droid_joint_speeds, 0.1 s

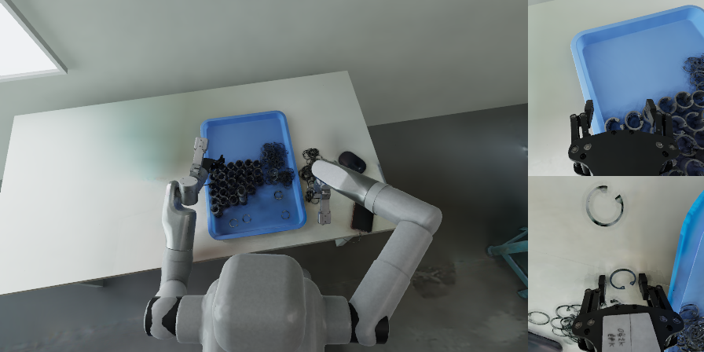R joints 93 35 -122 -83 -26 -42 46, 437 -193 12, 1 1 -100, -11 99 0, 44. L joints -13 14 6 -104 -18 62 1, 563 225 118, 80 -12 -59, -14 -99 1, 70. Camera 24 -5 1199, 39 2 -92, 3 -100 -1

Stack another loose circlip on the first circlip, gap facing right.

[-0.01, -0.01, -0.01, 0.03, 0.00, -0.01, -0.01, 0.41, 0.00, 0.00, 0.00, 0.00, 0.00, 0.00, 0.00, 0.00]
